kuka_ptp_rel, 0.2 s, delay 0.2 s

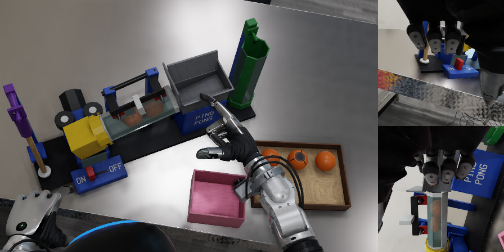R joints -6 -34 -7 -4 28 -7 13, 314 -190 143, 35 90 25, -94 33 11, 89, tips -6 -46 137, -10 -167 128, 15 -88 86, 26 -93 78, 38 -100 70. L joints -13 46 -20 -40 41 25 -26, 262 57 63, -5 -54 -84, 97 -22 9, 70, tips -4 61 132, -4 155 130, 11 95 81, 26 99 78, 41 103 69. Camera 2 12 865, 40 -24 -89, -34 -94 9

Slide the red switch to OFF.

L: PTP_REL {A1 -2.58, A2 -0.48, A3 -2.52, A4 1.43, A5 2.23, A6 0.38, A7 -1.46}
L: GRIP(68.7)
